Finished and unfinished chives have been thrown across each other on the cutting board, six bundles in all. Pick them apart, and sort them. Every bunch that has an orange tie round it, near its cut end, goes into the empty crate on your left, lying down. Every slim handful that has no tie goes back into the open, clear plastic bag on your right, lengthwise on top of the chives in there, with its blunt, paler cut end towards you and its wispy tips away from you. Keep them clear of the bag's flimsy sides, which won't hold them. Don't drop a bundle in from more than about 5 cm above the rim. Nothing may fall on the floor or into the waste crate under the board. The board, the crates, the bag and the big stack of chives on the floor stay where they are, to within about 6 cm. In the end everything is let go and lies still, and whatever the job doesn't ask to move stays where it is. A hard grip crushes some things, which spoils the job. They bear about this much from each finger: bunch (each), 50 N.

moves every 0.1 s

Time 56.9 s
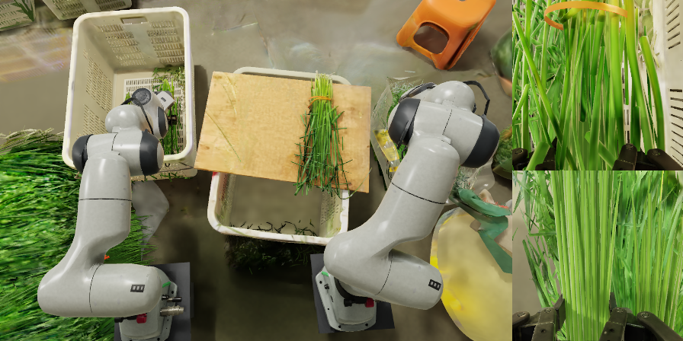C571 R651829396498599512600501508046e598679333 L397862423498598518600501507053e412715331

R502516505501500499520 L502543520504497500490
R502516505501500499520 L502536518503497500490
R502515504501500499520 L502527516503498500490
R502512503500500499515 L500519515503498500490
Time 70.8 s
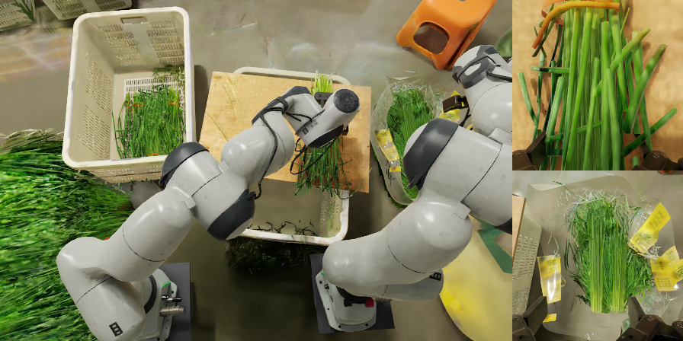C571 R653750386498598520600500508088e583632293 L555794383500598518600501494087e475678299

L498498498499499500460
L498498498499499500460
L498498498500499499460
L499498498500500499460
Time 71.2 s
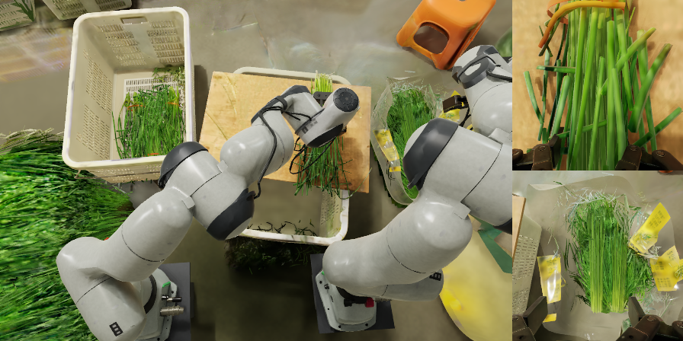C571 R653750386498598520600500508088e583632293 L554794382499599517600502495057e475677299

L503500498500500498460
L504501499500500499460
L503496499500500499460
L502492499500500499460
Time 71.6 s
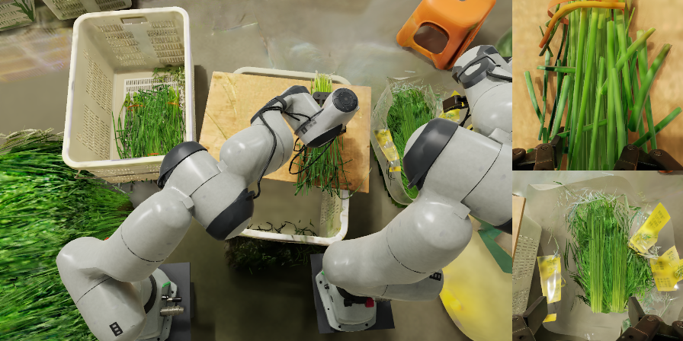C571 R653750386498598520600500508088e583632293 L554794382500598517600501495055e474677299

L499479499
L497466499
L486453503
L474443507
